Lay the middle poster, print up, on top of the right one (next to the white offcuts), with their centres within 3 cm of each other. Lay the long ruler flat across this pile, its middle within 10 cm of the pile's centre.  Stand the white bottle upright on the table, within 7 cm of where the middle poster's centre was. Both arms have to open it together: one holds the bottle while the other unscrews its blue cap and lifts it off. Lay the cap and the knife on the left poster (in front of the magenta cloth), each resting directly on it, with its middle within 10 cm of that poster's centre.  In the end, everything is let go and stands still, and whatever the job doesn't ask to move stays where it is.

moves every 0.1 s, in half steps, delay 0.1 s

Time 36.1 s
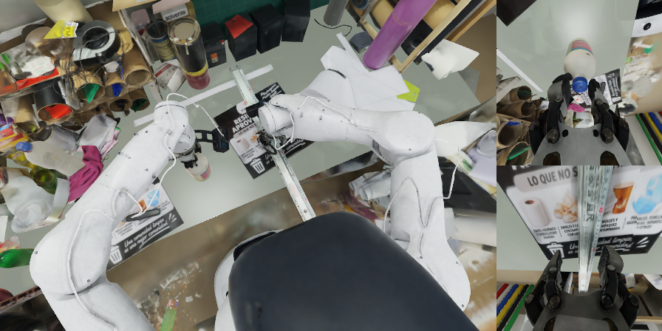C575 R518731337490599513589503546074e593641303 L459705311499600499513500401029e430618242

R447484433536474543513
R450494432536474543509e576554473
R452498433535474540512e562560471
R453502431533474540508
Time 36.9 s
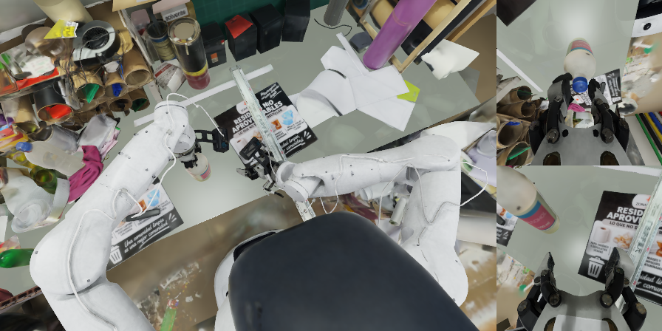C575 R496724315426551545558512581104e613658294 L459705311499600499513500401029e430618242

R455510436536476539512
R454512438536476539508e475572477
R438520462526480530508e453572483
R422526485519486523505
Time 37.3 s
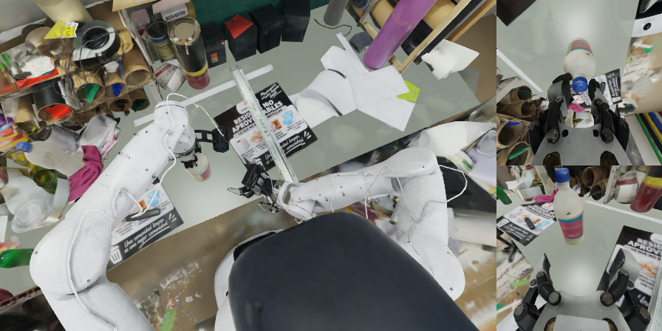C575 R484725303409516539540504592117e606670291 L459705311499600499513500401029e430618242

R410518515513494512500
R411524526
R415518534
R421518535
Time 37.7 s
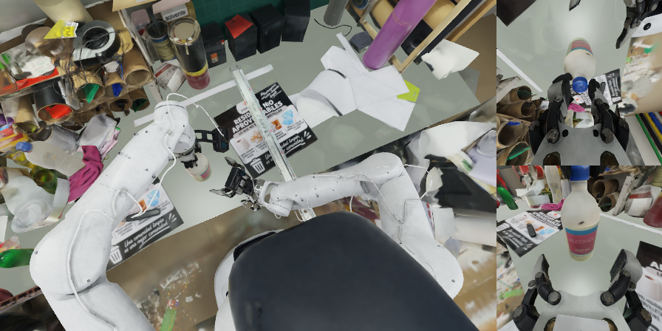C575 R466728308408509537537501593119e592678290 L459705311499600499513500401029e430618242

R439514527e448526485
R452510521e461522484
R465510516
R468506515
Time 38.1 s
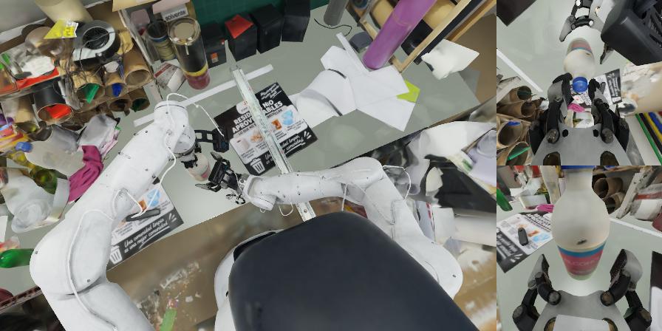C575 R456730312408509537537500593119e582681288 L459705311499600499513500401029e430618242

R482504508500500500460
R494502504500500500460
R499502502500500500460
R499502502500502500460
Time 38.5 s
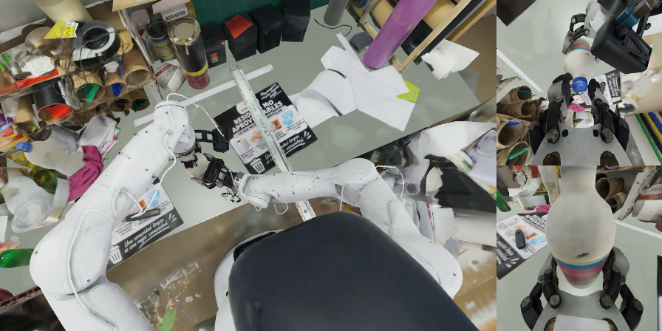C575 R453730313407509537537500593085e579682288 L459705311499600499513500401029e430618242

R499502502500502500460
R500502500500500500460
R500502500500500500460
hold
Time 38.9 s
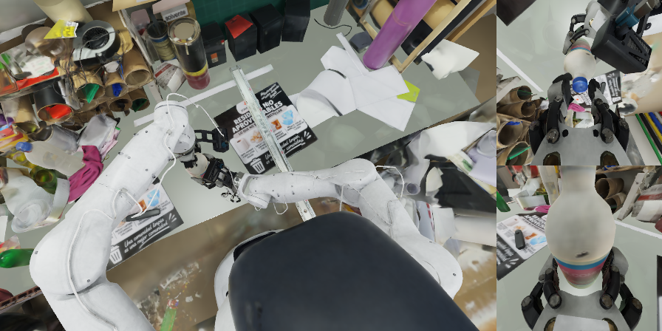C575 R453730313408508537537500593085e579682288 L459705311499600500513500401029e430618242

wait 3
L500500500500474500490
L500500500500446500490
L500500500500434500490
L500500500499428502490
L500500500499422502490
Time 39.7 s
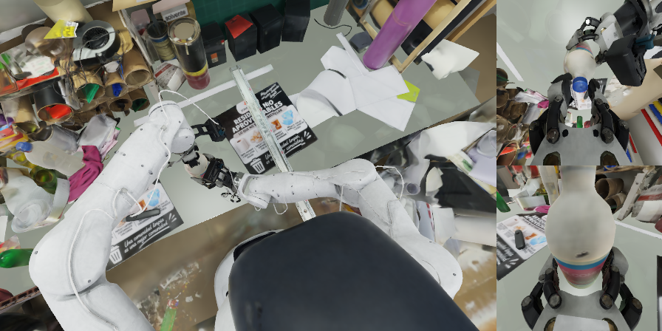C575 R453730313408508537537500593085e579682288 L459705311500600500558500419029e431617242

L500500500500420500490
L501500498498416499490
L501500498498412499490
L503498499500412500490
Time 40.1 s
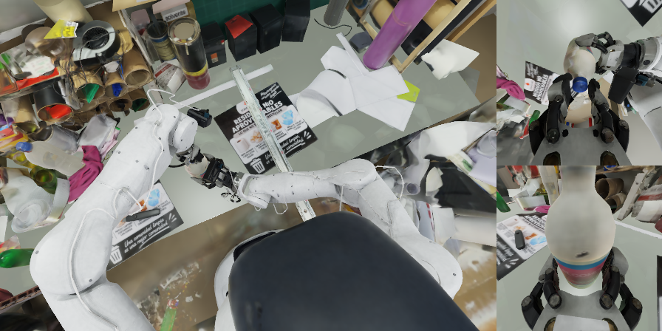C575 R453730313408508537537500593085e579682288 L459704312500600499595500470029e431617242

L503498499500412500490
L503498497499414497490e489518495
L503496497499416497490e487522495
L505498498499422497490
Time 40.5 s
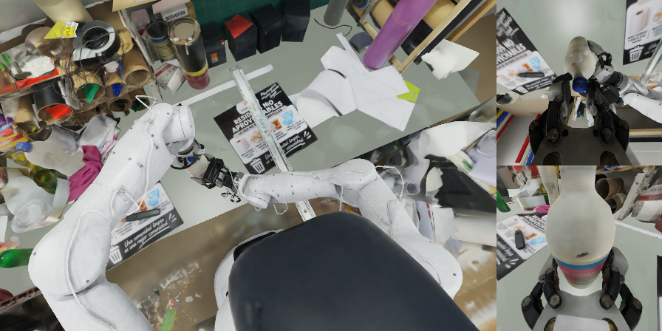C575 R453730313408508537537500593085e579682288 L458704312500600499593500536029e430617242

L505500498500426500490
L505502498501432498490
L500500496498430504490e572398514
L498500495497448503490e558426511
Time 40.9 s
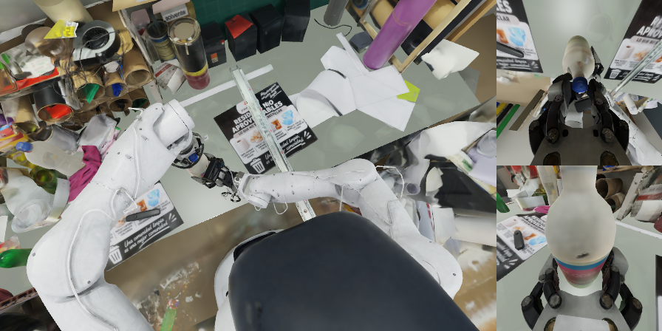C575 R454730314408508538538501592085e579682288 L459703313502600501571498570029e432613242

R498500495 L496500494497466503490e540454508
R498500495 L496500494498486504490e520480504
L500500496
L502502496
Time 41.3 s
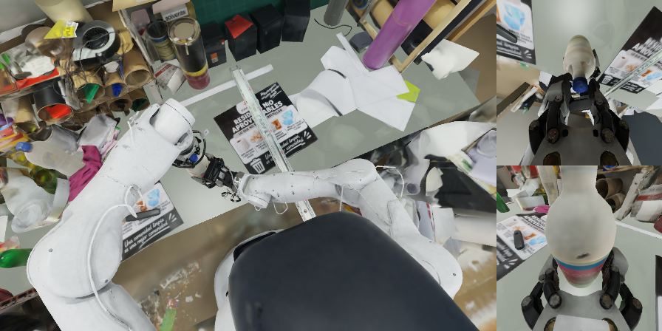C575 R453730313408508538538500593085e579682288 L458703312500600500560499580029e438606243

L503502497
L503502497
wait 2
L503496499
L503490499
L503490499
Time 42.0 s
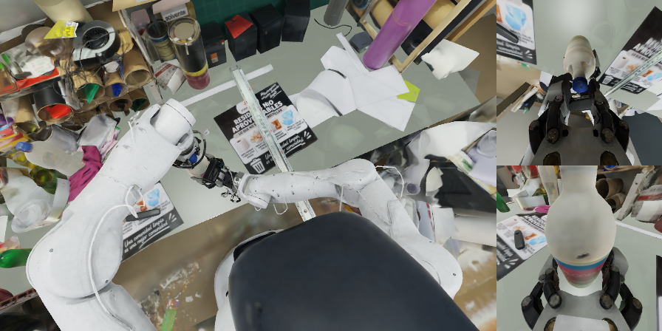C575 R453730313408508538538500593085e579682288 L458703312500600500560500580029e439605243

L503490499e527474502
L500490500e533470503
L491490501
L490490503
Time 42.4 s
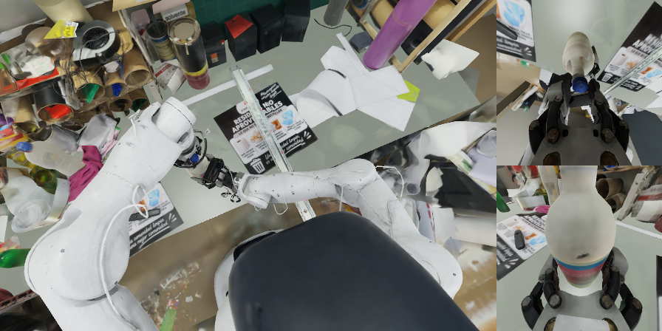C575 R453730313408508538538500593085e579682288 L459701311501600499560500580029e443601243

L497486503
L497488503e532476502
L495494502e532480502
L488496504
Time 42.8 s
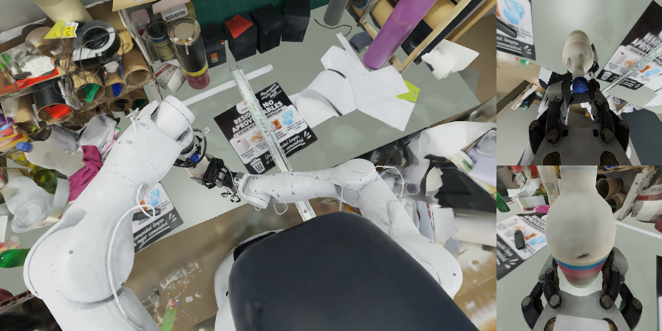C575 R453730313408508538538500593085e579682288 L459699311501600500560500580029e445599243

L492498503
L497498503
L497498503
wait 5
L481498492
L466498484
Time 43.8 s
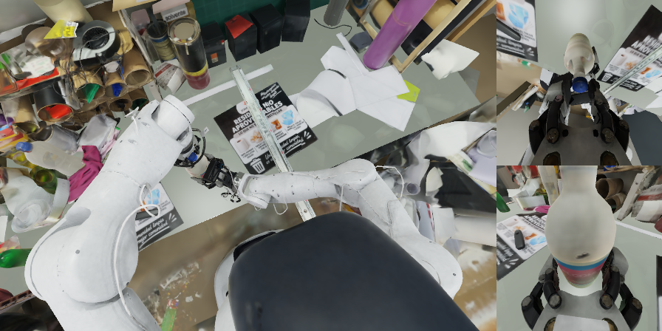C575 R453730313408508538538500593085e579682288 L458699311501600500561500579029e445597242

L439496470
L425496463e481474473
R500500500500500500536 L404508454498506499490e475480472
R500500500500500500536 L393518450497512501490
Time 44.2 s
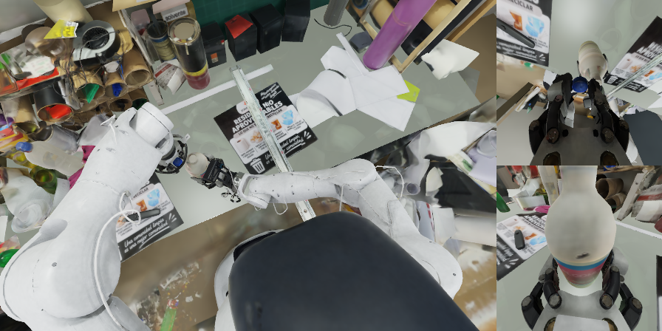C575 R453731313408509538538500593089e579682288 L443699305501600500563499578029e440595237

R499498502500500500530 L396542449497518501490
R499496502500500500511 L405558452498526499490
R499496502 L416576452498532499490
R499496502 L421586457498536499490e447552491
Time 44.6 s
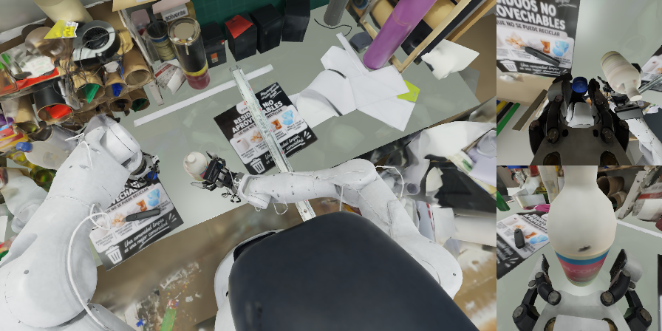C575 R453731313408509537537500593119e580682288 L422709296500600500577500563029e432598234

R517492496 L424592458498538499490e448562494
R535488488 L428592460499536497490
R561484478 L431594463498534499490
R578482467 L432596466498530499490
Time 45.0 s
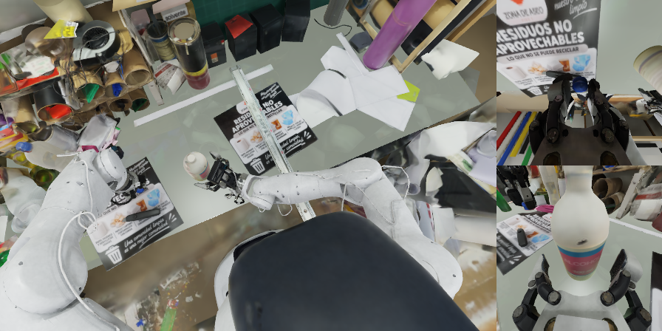C575 R460729310408509538538500593119e587681289 L407727289500600500592500538029e424609233

R581480466 L454590475498518499490
R576480467e582490490 L471584482e482572501
R558484474e564494487 L487564490e486556498
R544494483 L495546496
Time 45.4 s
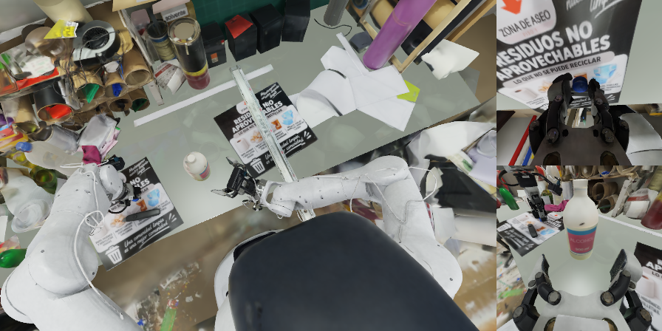C575 R475725304408509537537500593119e600678289 L400743285500600499595500530029e421621235

R521496491 L499530502
R506500496 L502524501
R500502496 L504514502500500500523
R502502496 L504506502500500500523
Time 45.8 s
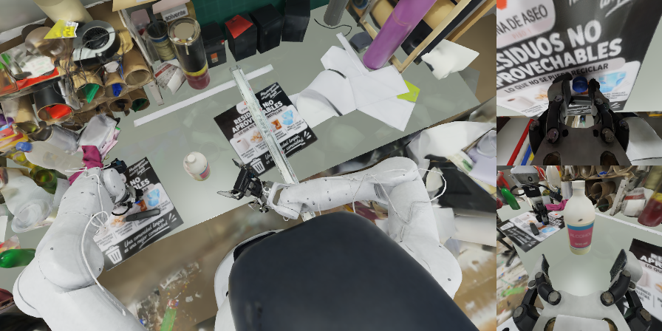C575 R478724304408509538538500593119e604677288 L399748284500600499595500531031e420626235

R502502496 L503502503500500500519
R500500496 L504502502
L504502502
L504502502
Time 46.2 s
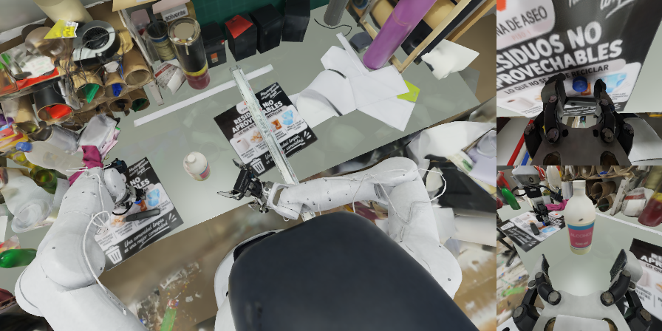C575 R478724304408509537538500593119e604677288 L399748285500600499595500531050e421627235

hold
hold
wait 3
L500480500
L500458500
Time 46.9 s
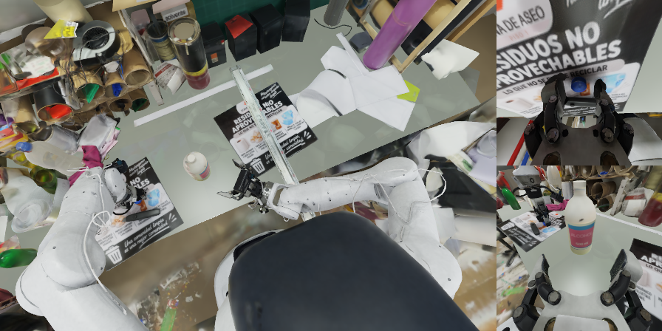C575 R478724303408509537538500593119e604677288 L400747285500600499595500531050e421625235

L497434501
L496422498
L496434498
L496450498e487468473
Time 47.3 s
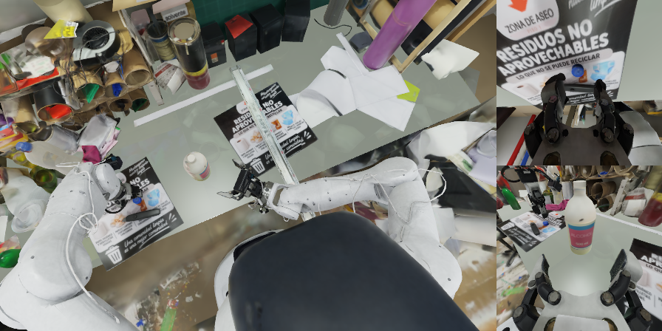C575 R478724303408509537538500593119e604677288 L400733286500600499595500531050e420617232

L497476497e487486479
L502492501
hold
hold
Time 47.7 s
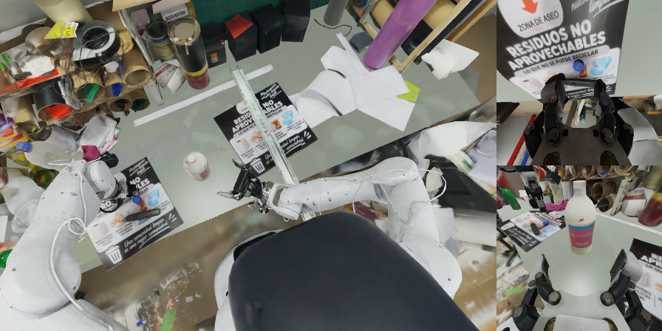C575 R478724303408509537538500593119e604677288 L400731285500600499595500531050e418614230

hold
hold
hold
hold
